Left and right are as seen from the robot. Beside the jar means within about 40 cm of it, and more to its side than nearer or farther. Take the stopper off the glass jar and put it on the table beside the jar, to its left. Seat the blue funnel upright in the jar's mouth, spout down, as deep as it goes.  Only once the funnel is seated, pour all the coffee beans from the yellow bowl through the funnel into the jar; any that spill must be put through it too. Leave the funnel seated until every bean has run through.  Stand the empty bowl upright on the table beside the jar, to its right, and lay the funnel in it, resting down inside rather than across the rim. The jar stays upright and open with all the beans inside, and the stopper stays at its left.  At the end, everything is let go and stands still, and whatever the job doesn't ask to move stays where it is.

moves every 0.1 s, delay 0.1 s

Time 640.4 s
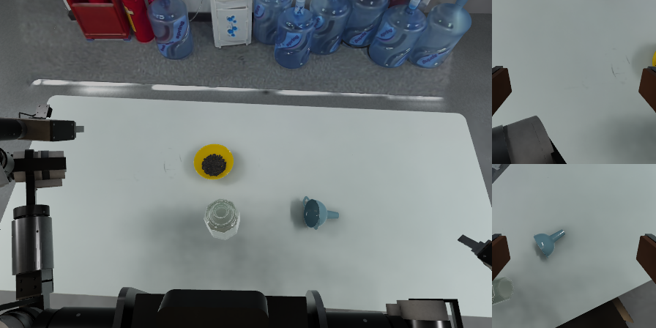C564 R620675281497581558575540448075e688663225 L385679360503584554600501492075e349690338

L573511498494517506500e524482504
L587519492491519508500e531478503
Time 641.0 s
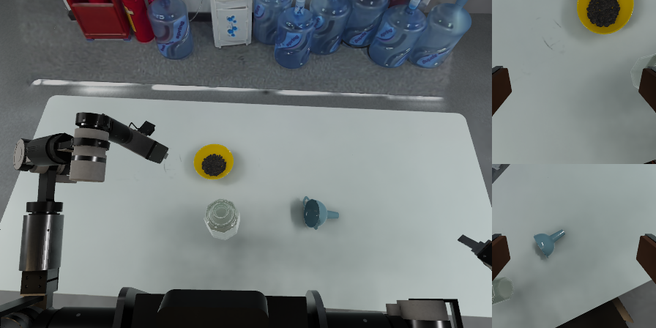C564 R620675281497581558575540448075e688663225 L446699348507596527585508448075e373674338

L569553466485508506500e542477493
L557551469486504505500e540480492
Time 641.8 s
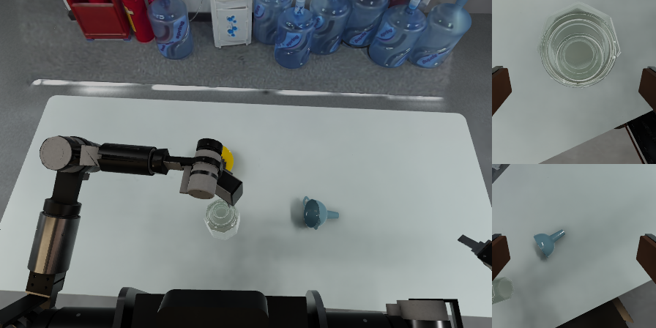C564 R620675281497581558575540448075e688663225 L479729331500600500581499442075e396663333

hold
hold
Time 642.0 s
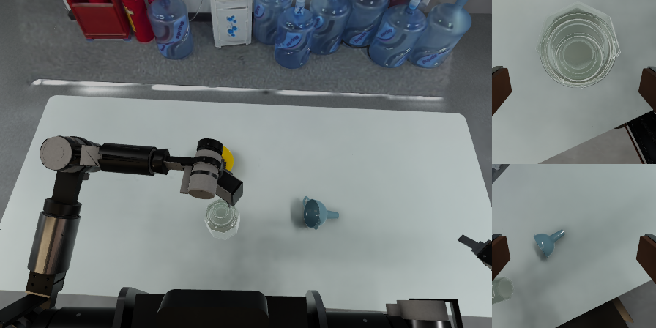C564 R620675281497581558575540448075e688663225 L479729330500600500581499442075e396663333

hold
L500512498
L500523496
L499533495
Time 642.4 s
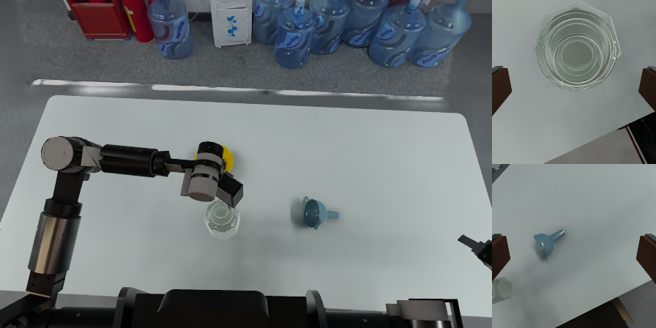C564 R620675281497581558575540448075e688663225 L479734330501600500581500442075e396666334

L499540494
L499533495
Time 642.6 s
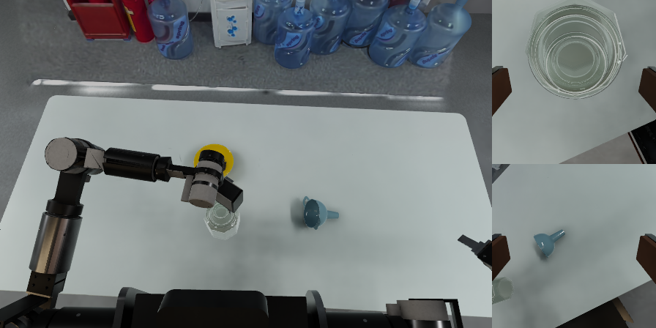C564 R620675281497581558575540448075e688663225 L479741329501600500581499442075e396669334

L499524497
L499519499
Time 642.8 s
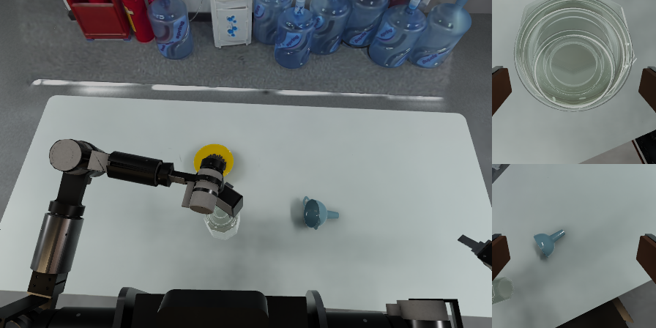C564 R620675281497581558575540448075e688663225 L479748328500600500581500442075e395673336

L499516500
L500508500e501500500
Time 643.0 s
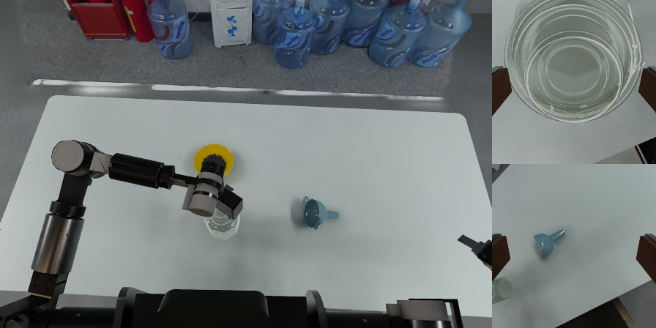C564 R620675281497581558575540448075e688663225 L479752328500600500581500442075e395674336

Le501496499
L499500500500500501460
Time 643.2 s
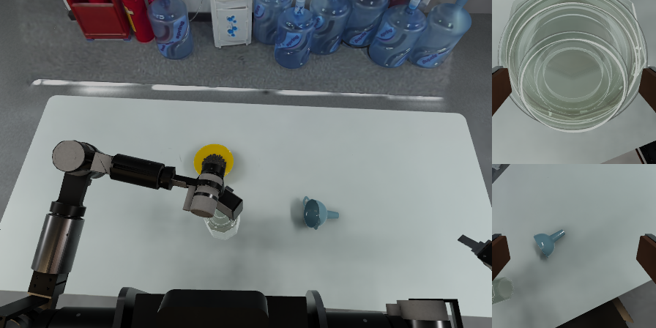C564 R620675281497581558575540448075e688663225 L479752328500600500581499442075e396674336

L500500500500500500460
L500500500500500500460
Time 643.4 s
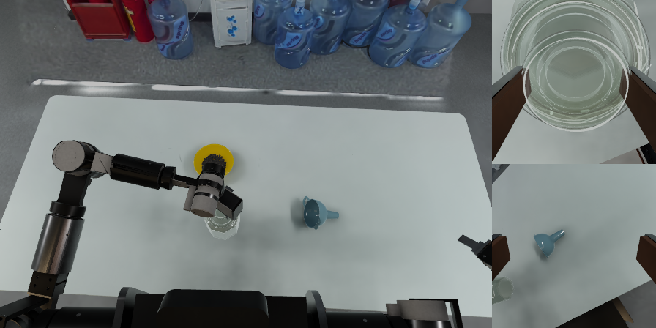C564 R620675281497581558575540448075e688663225 L479752328500600500581500442052e396674336

L499500500500500500460
L500500500500500500460
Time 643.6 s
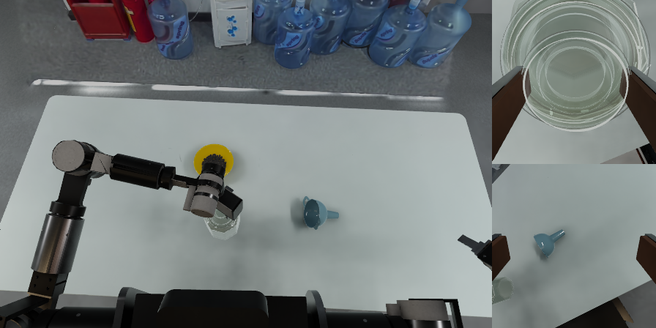C564 R620675281497581558575540448075e688663225 L479752328500600500581500442052e396674336

hold
hold
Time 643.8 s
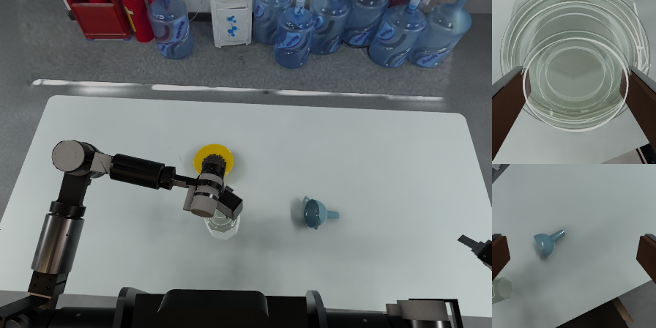C564 R620675281497581558575540448075e688663225 L479752328500600500581500442052e396674336

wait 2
R497499509497498495500 L500489500
R494498517494497491500 L500477500
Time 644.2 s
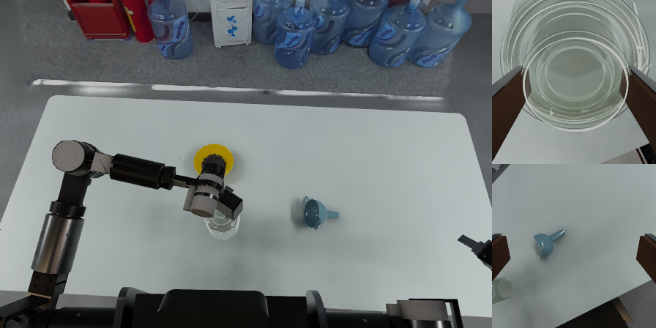C564 R619674282498582558576539448075e687661226 L479751328500600500581500442052e396673336

R489498529490495485500 L493473501
R485498539487492480500 L486473502
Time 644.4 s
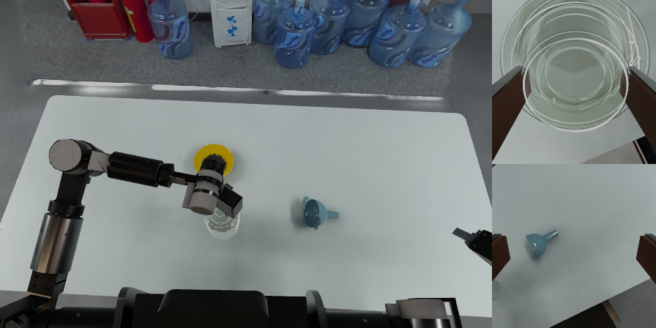C564 R618674287503585553581529449075e684653229 L478746328500600500581500442052e395670335

R481504545484491478500 L466487504
R477510549483489477500 L448500506
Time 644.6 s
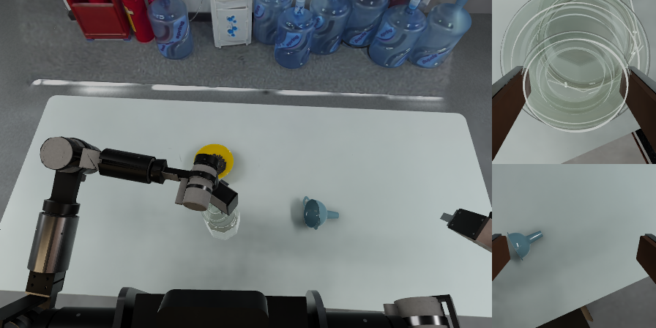C564 R613674299517590541589504454075e673636241 L470741328500600500581500441052e387668336

R473519549484487478500e443452559 L441505507
R471526548484486479500e440464564 L438506508
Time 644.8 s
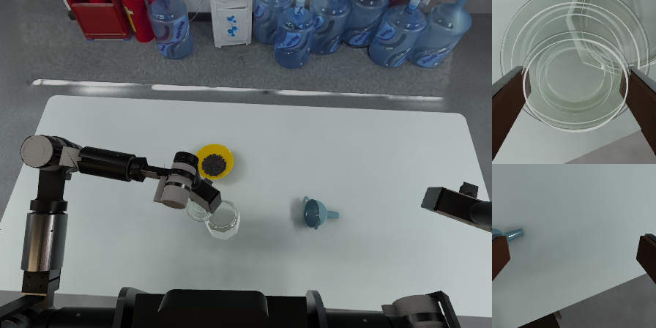C564 R609676307526590534591489461075e664628251 L461742330500600500581500441052e378669337

R470532544484485480500 L440515507
R468537541484484481500 L444524506
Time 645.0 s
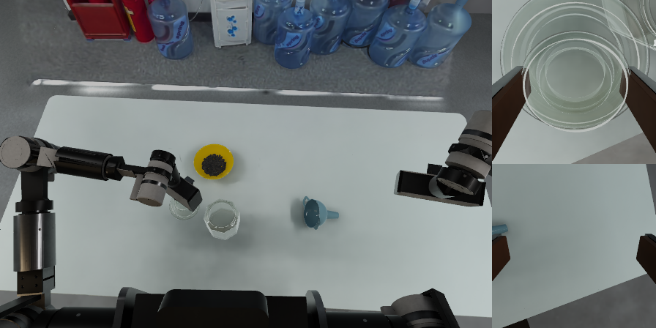C564 R603682318537589526592470474075e652621265 L447744332500600500581500441052e364672337

R467541536485484483500 L462541504
R466544531485484485500 L480556502
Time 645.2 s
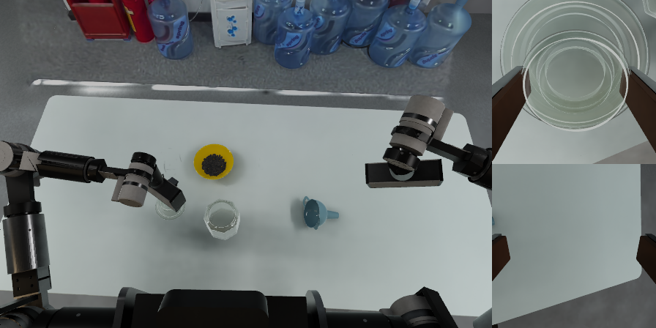C564 R594693329548586520588452494075e635620284 L435754333500600500581500441052e352680336

R465547526485483485500 L491556500
R464549522486483486500 L497552499
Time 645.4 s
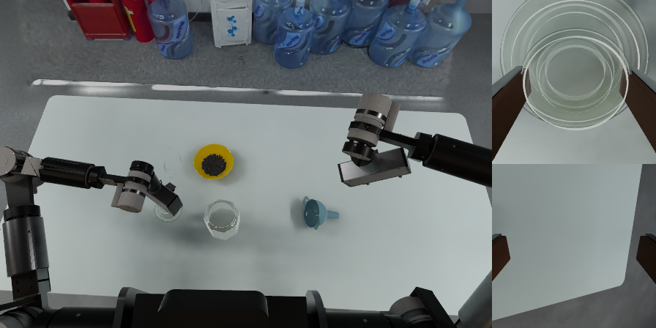C564 R588701334553583517583445507075e626622294 L433763334500600500581500442052e350686337

R464551516487483488500 L499538499e499535502
R464552512487483489500 L499525499e500529501
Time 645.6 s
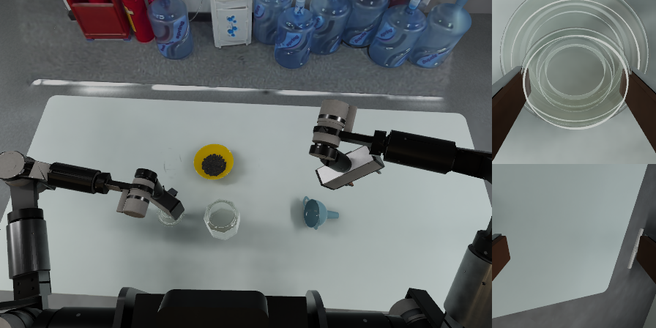C564 R581712339559579516575439524075e613627305 L433774334500600500581500442052e349693337

R464552507487482489500 L500518499
R463553503487482490500 L500513499
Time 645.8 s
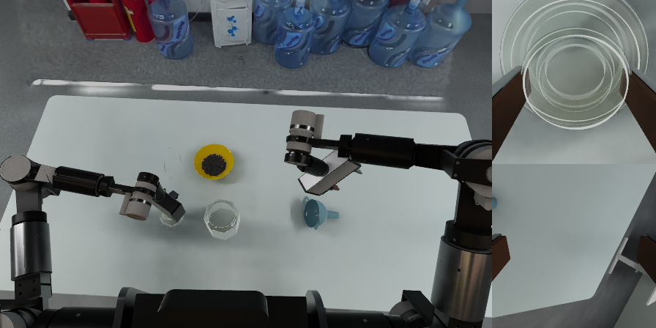C564 R573723341563576517566436540075e601634313 L433778334500600500581500441052e349698337

R462553498487483491500 L500506499
R461553494488482492500
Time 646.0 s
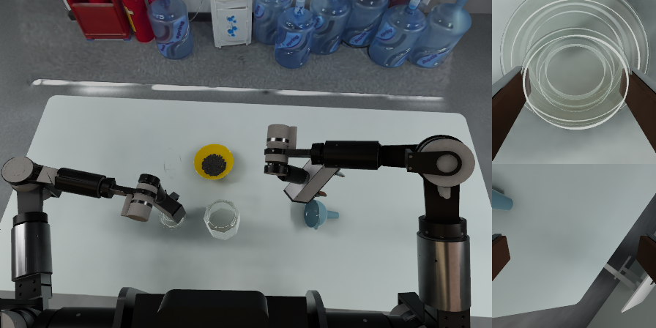C564 R565735342566573518555437555075e589643320 L433781334500600500581500442052e349700337

R466546492489484494500 L500500500500499500523e499510499
R471540492490487494500e467542513 L500500500500499500523e499512499
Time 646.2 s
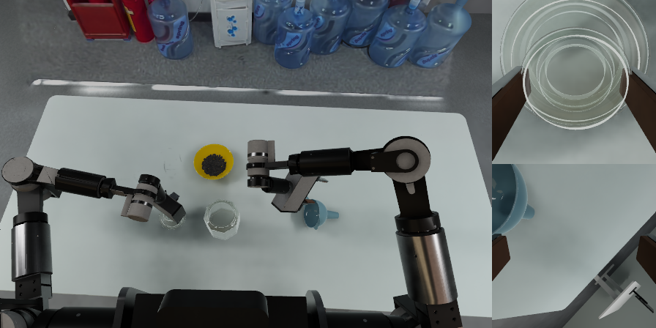C564 R555748340568571521541441569075e577654324 L432781334500600500582500442061e349701337

R479528494494491496500e479536511 L501501500500500500514
R486518495496494498500
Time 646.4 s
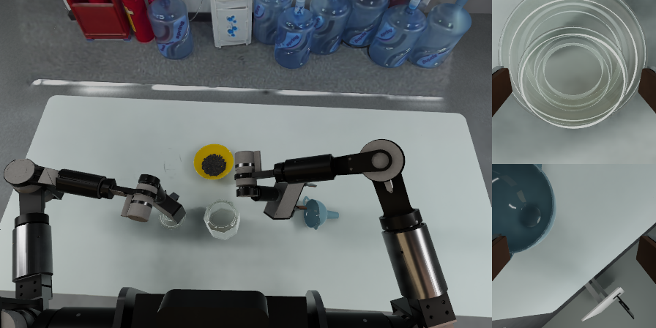C564 R551753340568569522535442574075e572660326 L433781333500600500582500442074e349702337

R494508498498497499500
R499502499
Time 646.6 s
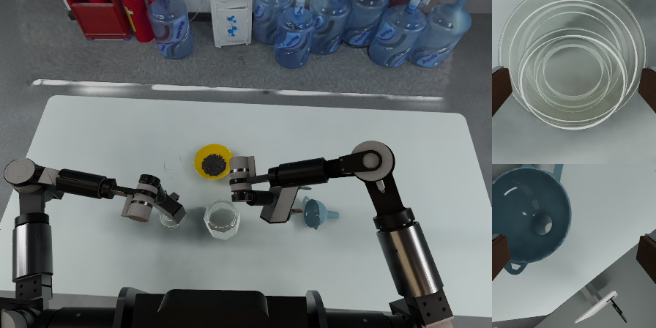C564 R548756339568569523531444577075e570663327 L433781333500600500581500442074e349702337

hold
hold
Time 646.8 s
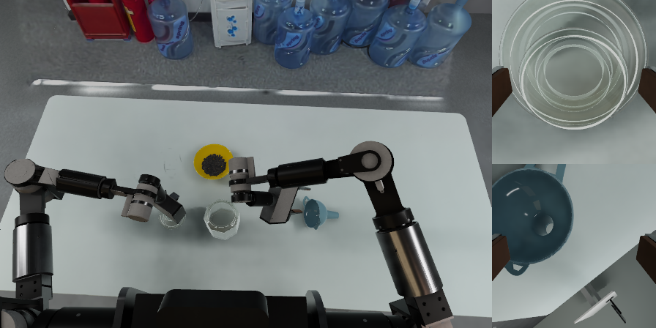C564 R548756339568569523531444577075e569663327 L433781334500600500582500442074e349703337

hold
hold
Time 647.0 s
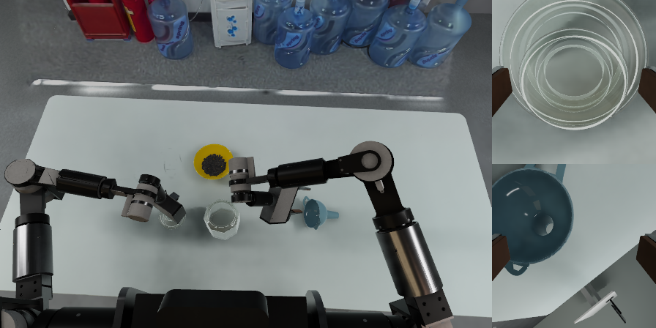C564 R548756339568569523531444577075e569663327 L433781334500600500582500442074e349703337

hold
R507508503500500500490 L500490500
R514515505499499500490 L500481500
